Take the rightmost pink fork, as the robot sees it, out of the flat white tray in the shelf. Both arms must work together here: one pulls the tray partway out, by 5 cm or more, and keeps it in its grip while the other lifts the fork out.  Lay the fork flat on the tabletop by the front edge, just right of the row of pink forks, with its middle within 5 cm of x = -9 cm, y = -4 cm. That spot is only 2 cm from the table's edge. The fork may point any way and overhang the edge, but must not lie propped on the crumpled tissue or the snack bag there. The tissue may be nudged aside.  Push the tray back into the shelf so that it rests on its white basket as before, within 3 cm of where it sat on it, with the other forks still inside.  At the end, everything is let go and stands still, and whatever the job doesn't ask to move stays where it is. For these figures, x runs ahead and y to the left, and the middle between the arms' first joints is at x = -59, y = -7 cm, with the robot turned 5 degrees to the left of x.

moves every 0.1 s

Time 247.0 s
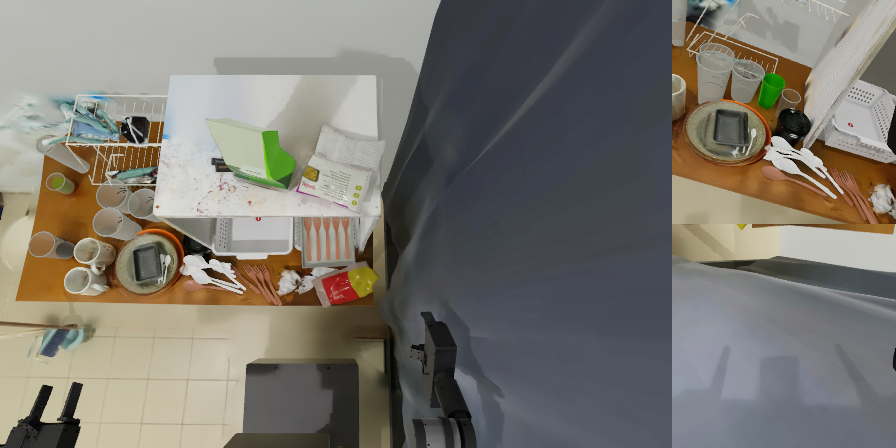C576 R557746244500583556499444583086e545709140 L341742214500534594594468511086e295765147

L502500501e500499500
R502499499 L507504504498502501500e501497500
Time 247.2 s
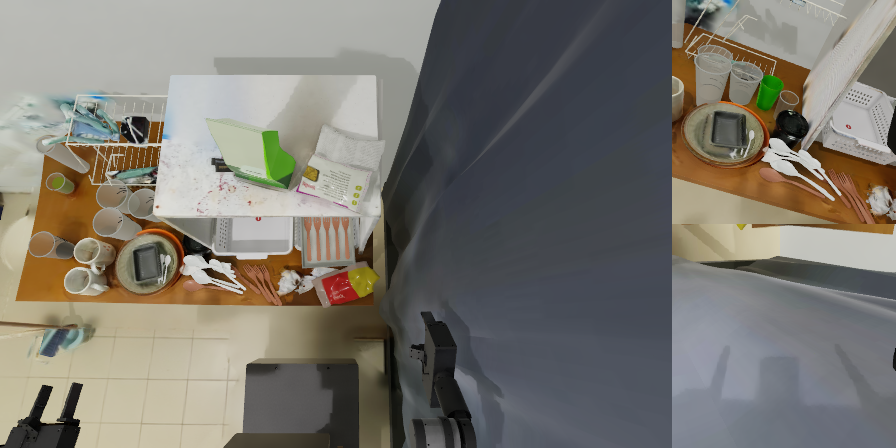C576 R557746244500583556499444583086e545709140 L342742214501533594594468510086e295764146

R502499499 L514505506497504502500e502494501
L521505509496506502500e503490501
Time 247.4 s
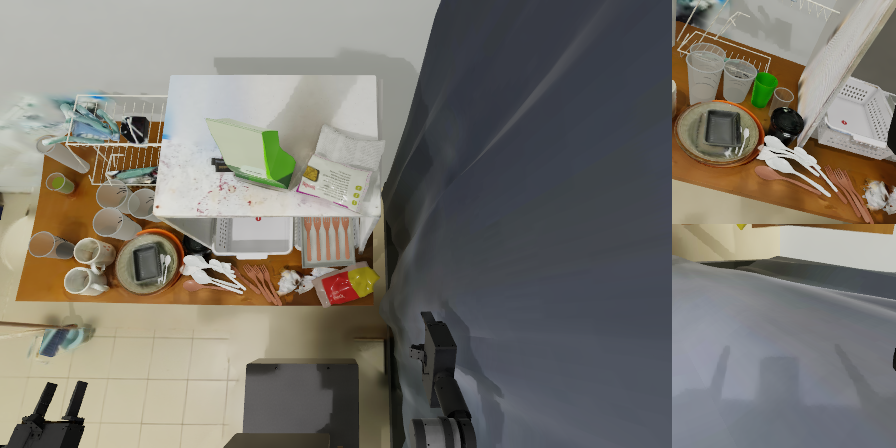C576 R557746244500583556499444583086e545709140 L346742215504534594595469507086e296762146

L528507512495507502500e504487502
L535509514494509503500e505484503
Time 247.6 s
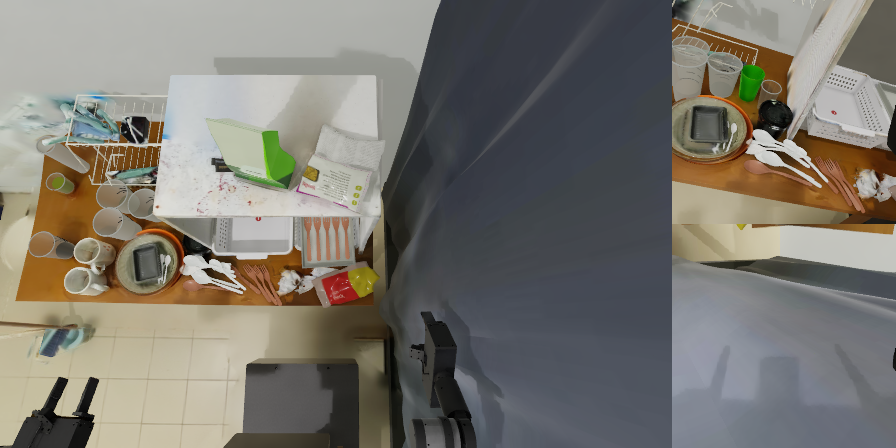C576 R557746244500583556499444583086e545709140 L353742218509537592596471502086e297759147

L541512515493510502500e507482504
L546515515492511501500e508480505
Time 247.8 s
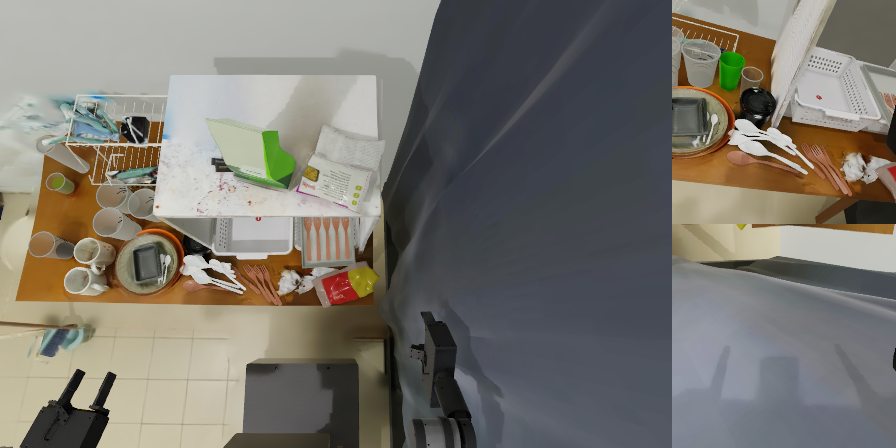C576 R557746244500583556499444583086e545709140 L362744221516541590596471496086e298755148

L551519515491513500500e510479507
L556522514490513499500e511477510
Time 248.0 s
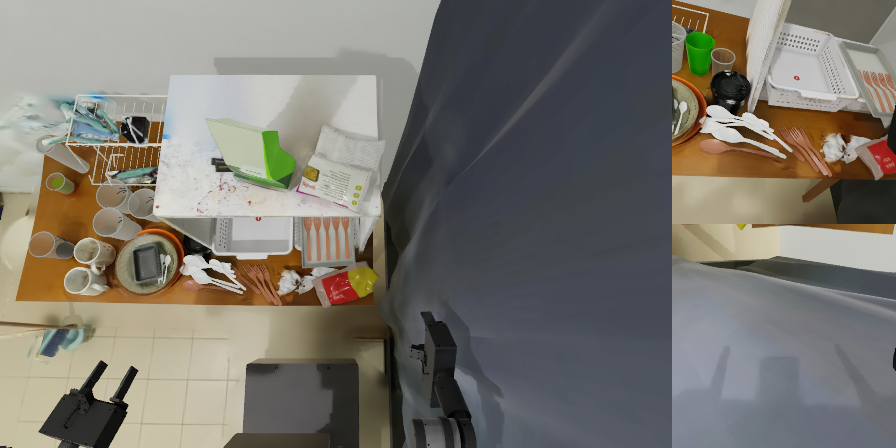C576 R557746244500583556499444583086e545709140 L374747225525546585595470488086e301750149

L559525513488513497500e514475513
L561528512487512495500e516475516
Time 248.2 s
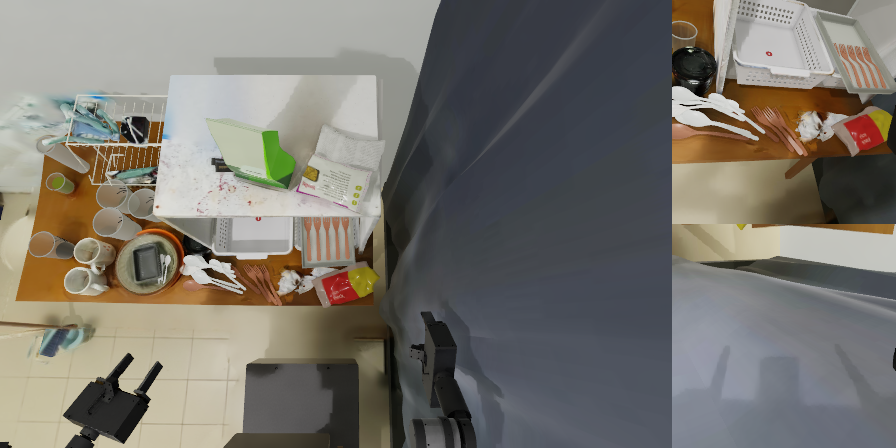C576 R557746244500583556499444583086e545709140 L388752228535552578592466481086e304744152

L562531510486511494500e518476519
L562533509485511492500e520477522
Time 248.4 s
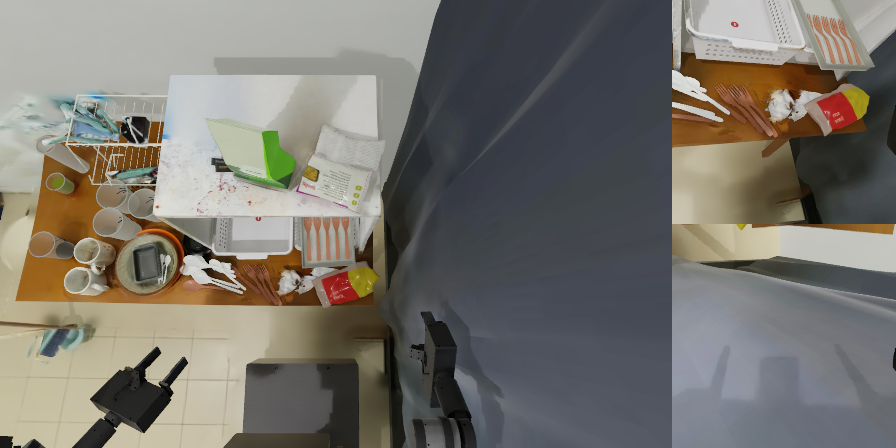C576 R557746244500583556499444583086e545709140 L402757230545557569588459477086e308739156

L562534508485509490500e522479525
L560534508484507489500e524481528
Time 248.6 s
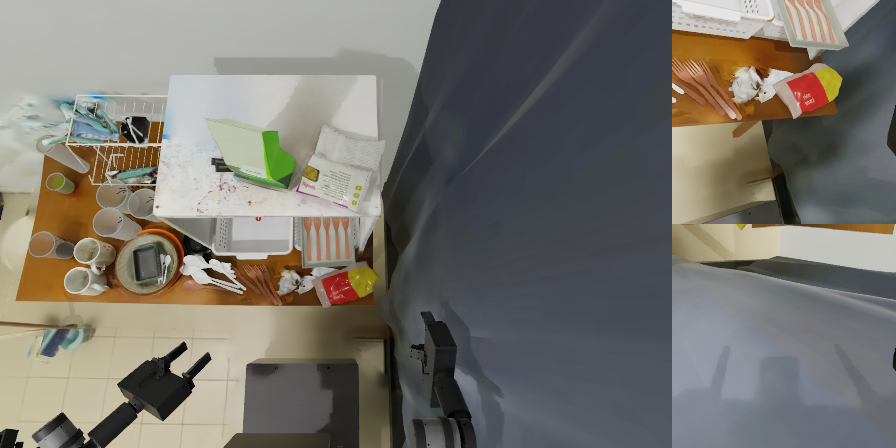C576 R557746244500583556499444583086e545709140 L416764232554560559583449477086e313734162

L557536509483505489500e527483531
L554537511484502488500e528487533
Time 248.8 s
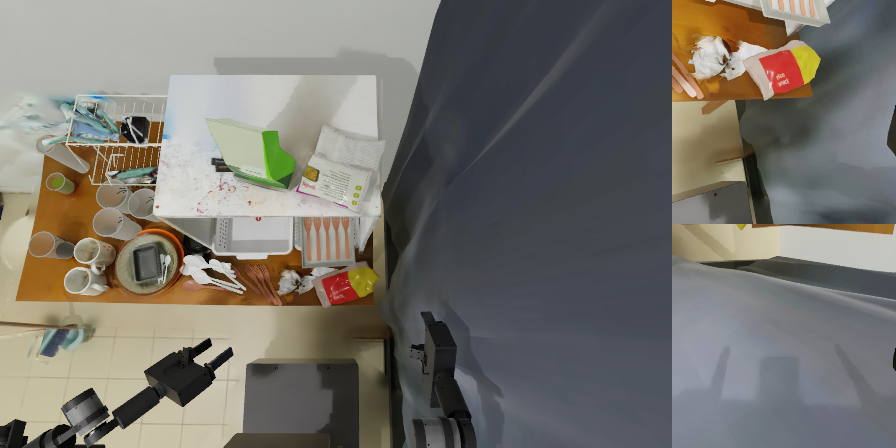C576 R557746244500583556499444583086e545709140 L429770234561561551577439481086e319731168

L550537513484499488500e529490534
L545538516484497488500e531494534
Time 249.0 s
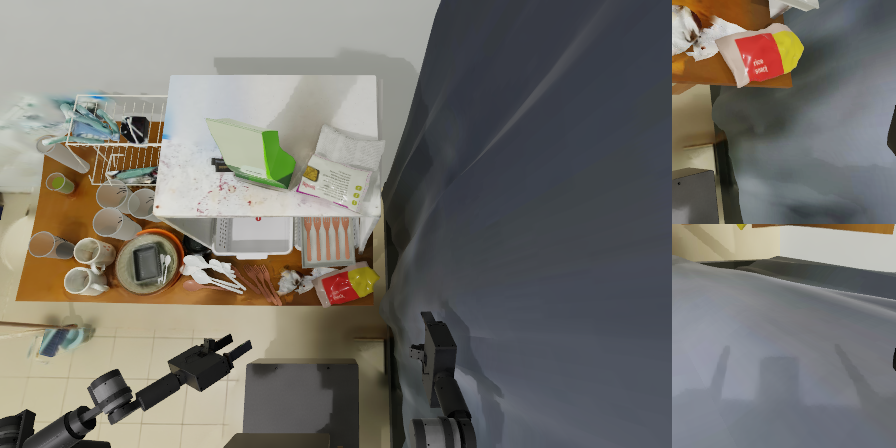C576 R557746244500583556499444583086e545709140 L440777238567560544571430489086e326729175

L541541518485495488500e531498534
L535543520487493489500e532502534
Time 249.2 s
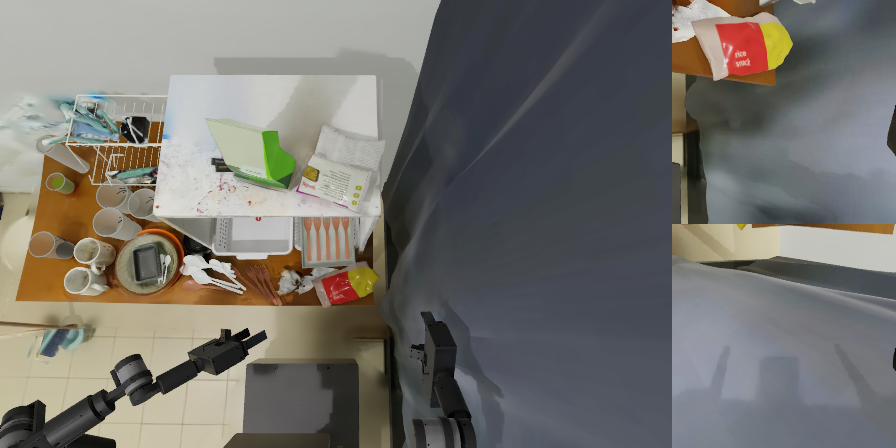C576 R557746244500583556499444583086e545709140 L448785243570557542564423499086e333728183

L529545522488491491500e532505533
L524547523489490492500e532508532
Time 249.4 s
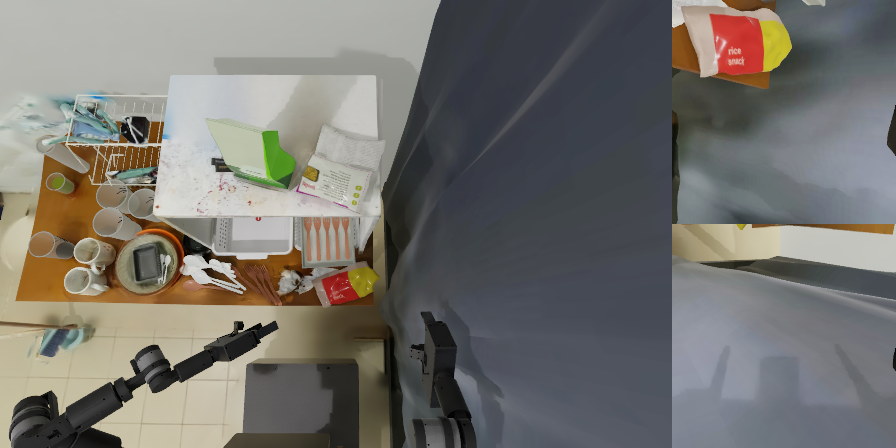C576 R557746244500583556499444583086e545709140 L455794248571556542558419510086e340729189

L518549522490489493500e531511530
L512550521491488495500e530513527
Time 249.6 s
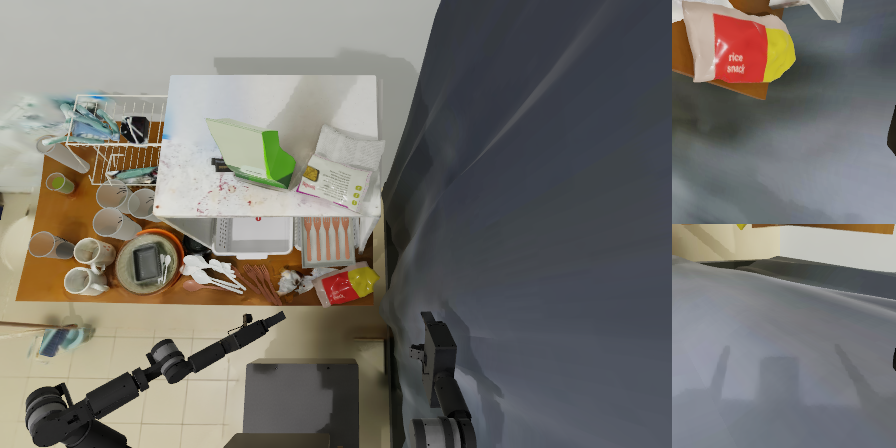C576 R557746244500583556499444583086e545709140 L458804253571555545552417520086e347731196

L507551519493489497500e529515525
L503548518494489497500e526517523
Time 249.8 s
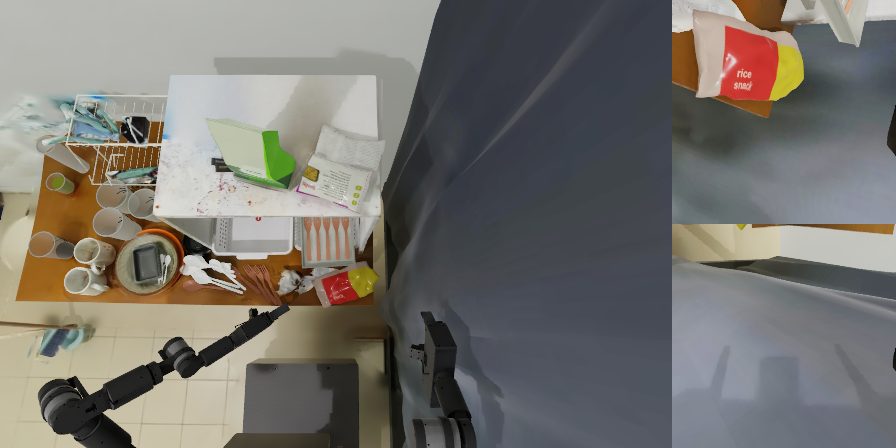C576 R557746244500583556499444583086e545709140 L460813258568554549547416528086e353734201

L500546515495489498500e524518520
L497544512497490500500e523517517
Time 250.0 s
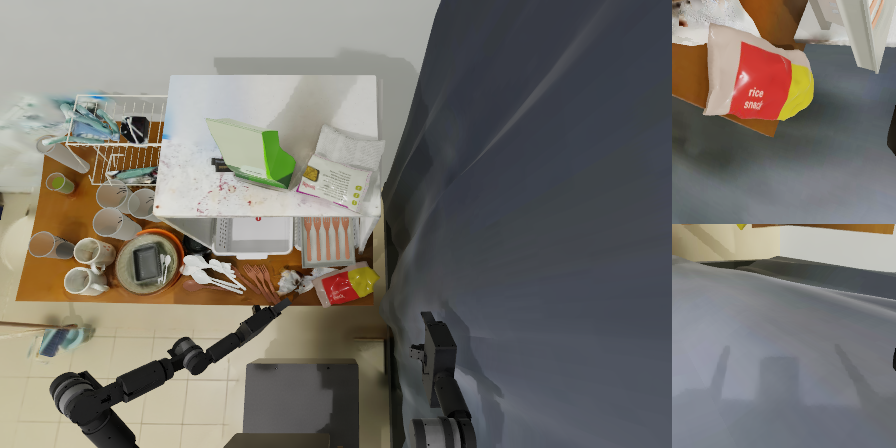C576 R557746244500583556499444583086e545709140 L460822262565554553543416533086e358738205

L494540510497490500500e520516514
L494535507497492501500e517514512
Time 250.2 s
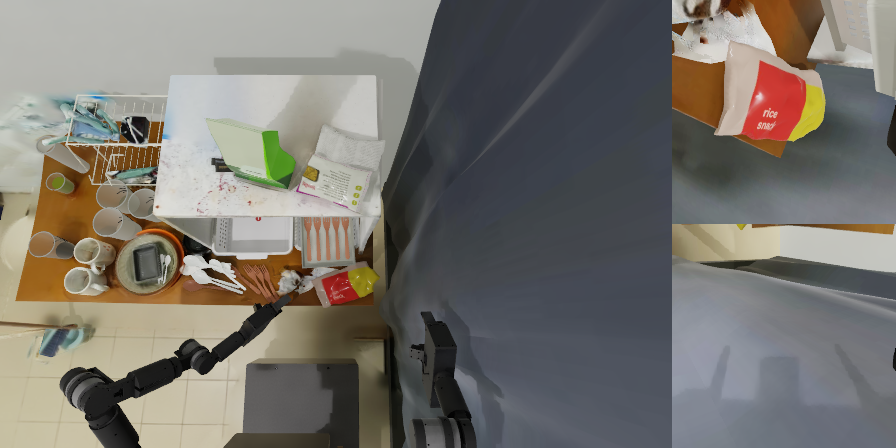C576 R557746244500583556499444583086e545709140 L459829265561555557541416537086e363741207

L493530505498494501500e514513509
L493525503499495501500e511511507
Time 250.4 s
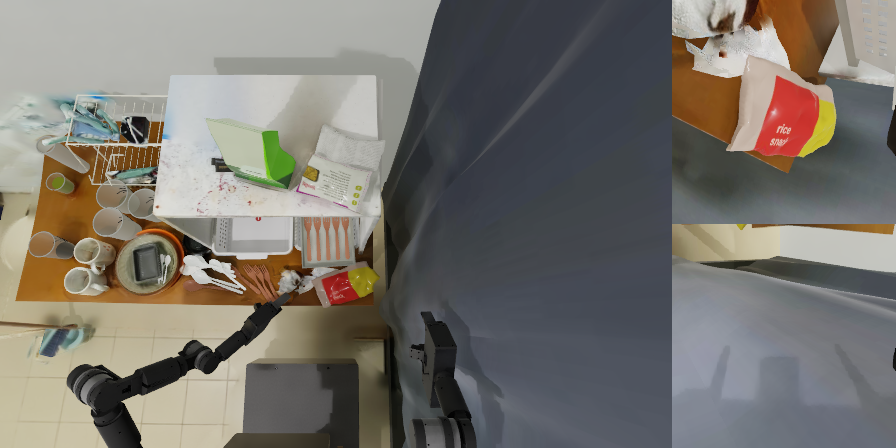C576 R557746244500583556499444583086e545709140 L458834266558555559539417539086e366743209

L495519501499497501500e508508505
L497512499e504505503
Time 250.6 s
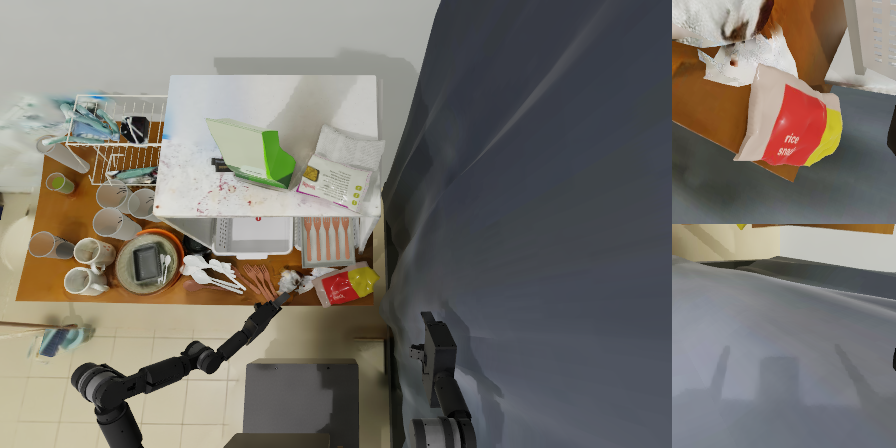C576 R557746244500583556499444583086e545709140 L458837267557556560538417540086e367744210

L498507498e501502501
L498505497
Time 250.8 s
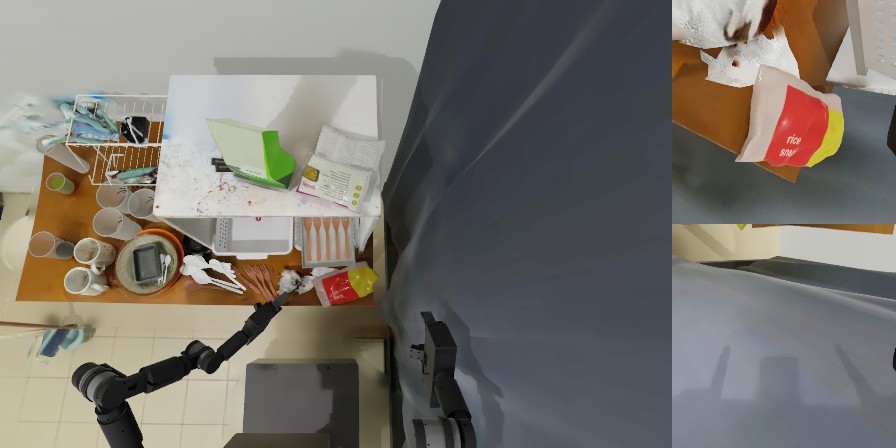C576 R557746244500583556499444583086e545709140 L458837267557556560538417540086e368745210

L498504497
L498504498
L498505498
L498505497
L498504497
L498504498
L498505498
L498504498
L498504498
L498504497
L498505497
L498504498
L498504498
L498504498
L498505498
L498505497
L498504497
L498504498
L498504498
L498505497
L498505498
L498504498
L498504497
L498504498
L499510500499498501500
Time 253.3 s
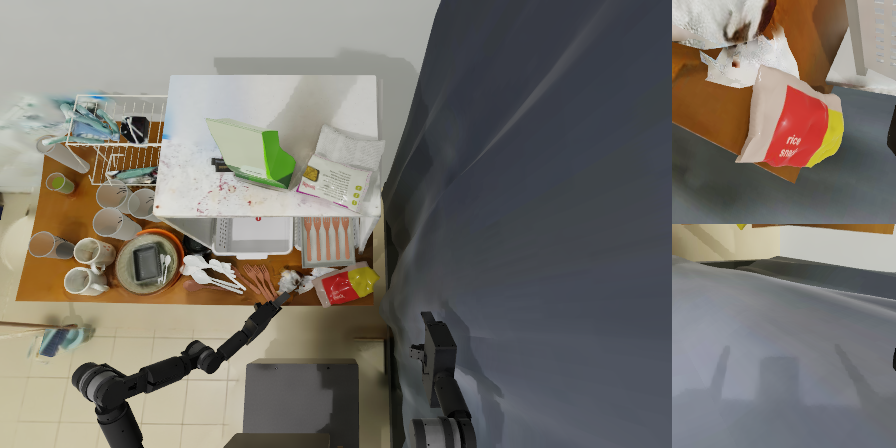C576 R557746244500583556499444583086e545709140 L458838267557555561538417540086e369745210

L500515502499496501500
L500517502498497501500
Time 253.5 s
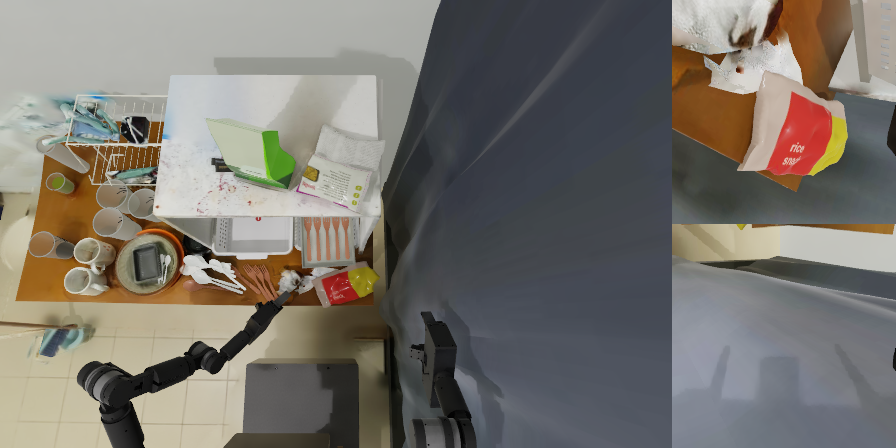C576 R557746244500583556499444583086e545709140 L458840268555556562538417541086e372746210

L500518503498497500500
L499514501
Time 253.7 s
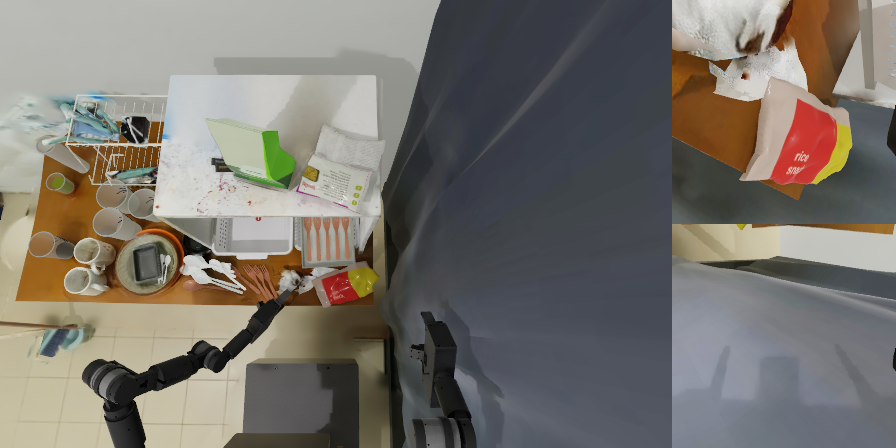C576 R557746244500583556499444583086e545709140 L458843269554556563537417542086e373748211

L499514501499498501500
L500516503499497501500
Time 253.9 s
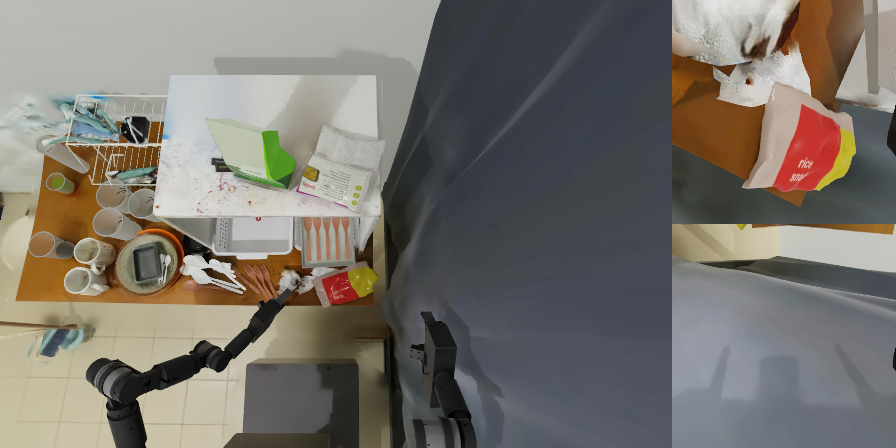C576 R557746244500583556499444583086e545709140 L459845270553556564536417543086e375749212

L500518502499497500500
L500517502499497500500
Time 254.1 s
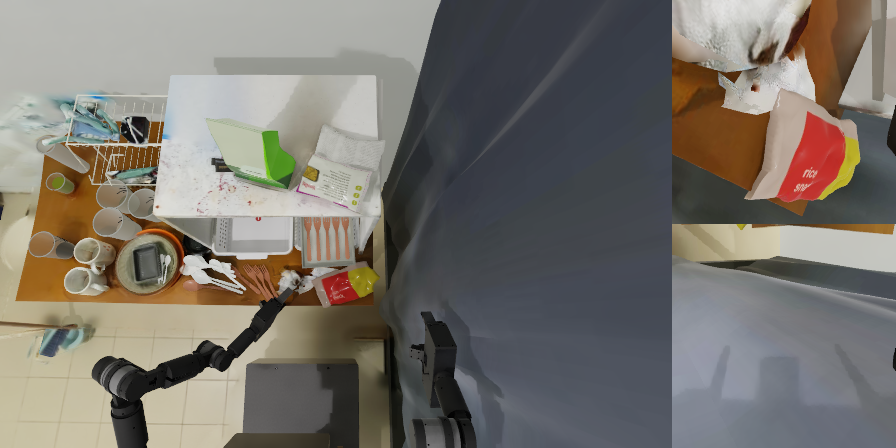C576 R557746244500583556499444583086e545709140 L459848271552555565535417543086e378751213

L499514501498497501500
L500512503
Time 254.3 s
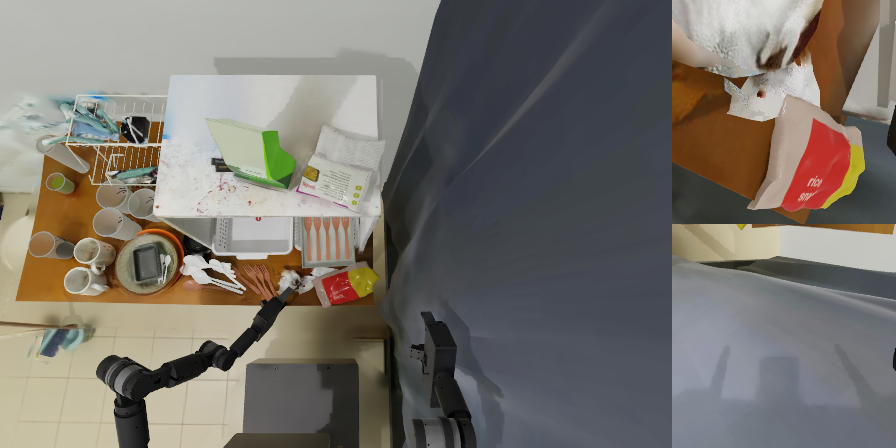C576 R557746244500583556499444583086e545709140 L460849273550556566534417544086e379753213

L502511507
L501510505
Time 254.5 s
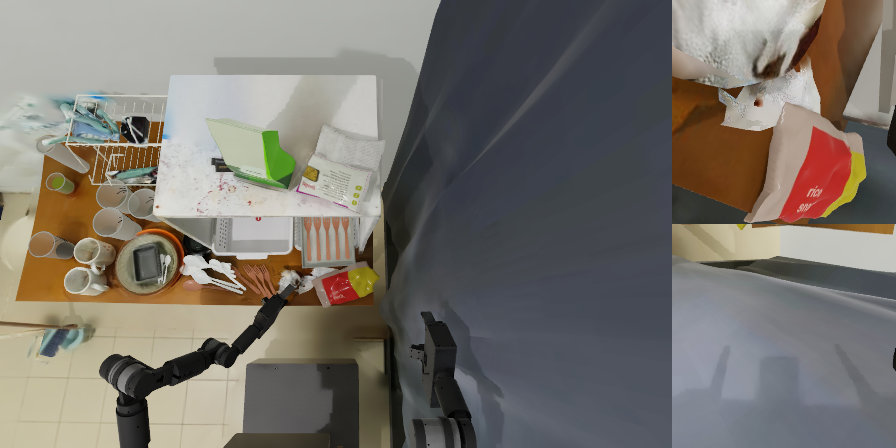C576 R557746244500583556499444583086e545709140 L460850275550556566534417544086e380754213

L501508506
L502506509
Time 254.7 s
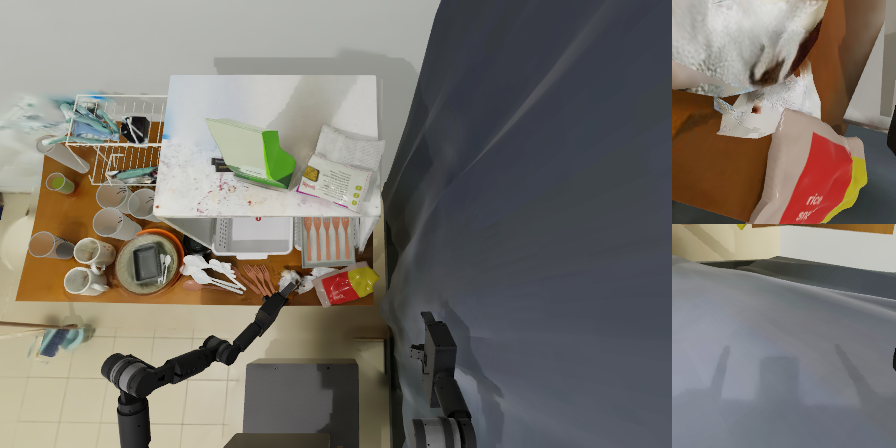C576 R557746244500583556499444583086e545709140 L461851277550556566534417545086e381755214

L502505510
L502505510
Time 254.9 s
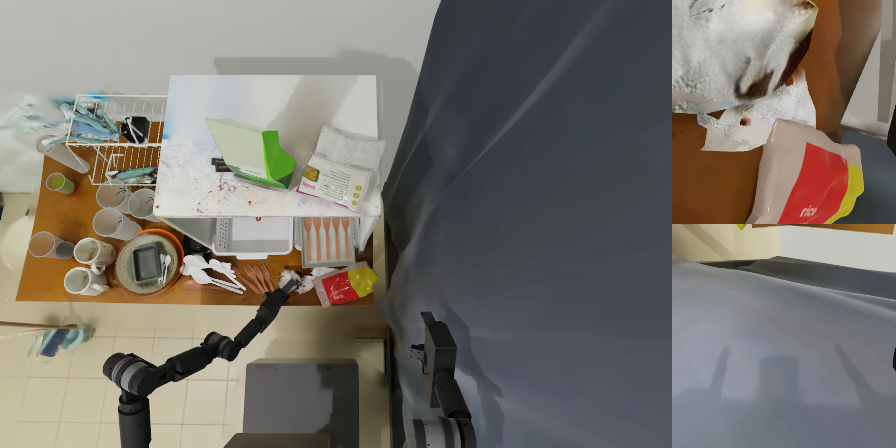C576 R557746244500583556499444583086e545709140 L462851280550556567534417545086e381756214

L503505509
L503505509
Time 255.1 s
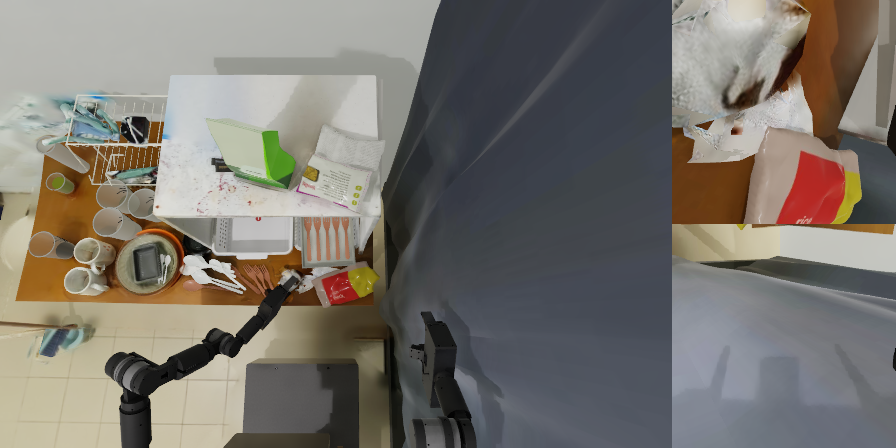C576 R557746244500583556499444583086e545709140 L463851282550556567534417545086e382757214

L502505509
L502505510
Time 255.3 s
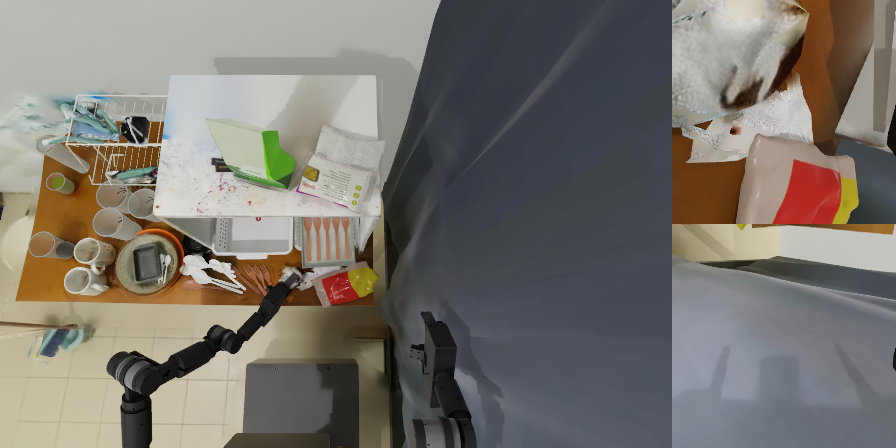C576 R557746244500583556499444583086e545709140 L464851285550556567534417545086e382758215

L503506509
L503506510
